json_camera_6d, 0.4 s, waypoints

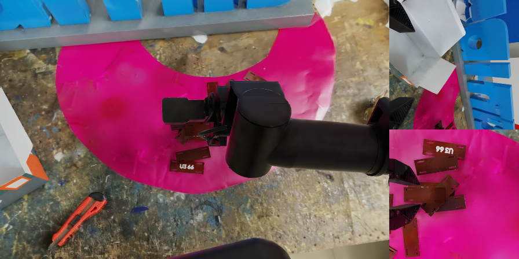R 40 1 866, -13 18 97, -2 -98 18, 34. L -460 119 560, 22 -59 78, 97 22 -11, 103. Camera 850, -4 -29 -96
{"right": {"position": [0.040, 0.001, 0.866], "rotation": [-0.991, 0.000, -0.136, -0.025, -0.983, 0.183], "gripper": 0.034}, "left": {"position": [-0.460, 0.119, 0.560], "rotation": [0.104, -0.778, -0.620, 0.969, 0.220, -0.114], "gripper": 0.103}}

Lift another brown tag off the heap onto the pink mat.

{"right": {"position": [0.039, 0.000, 0.862], "rotation": [-0.993, 0.007, -0.116, -0.034, -0.973, 0.229], "gripper": 0.018}, "left": {"position": [-0.460, 0.119, 0.560], "rotation": [0.104, -0.778, -0.620, 0.969, 0.220, -0.114], "gripper": 0.103}}
